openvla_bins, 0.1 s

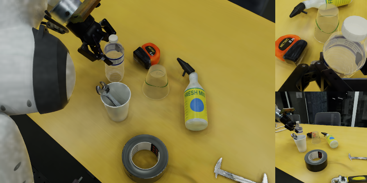R -72 -110 897, 68 64 36, -42 74 -53, 60. Camera 796, 0 -56 -83

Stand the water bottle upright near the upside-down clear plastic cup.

128 129 128 128 128 128 57
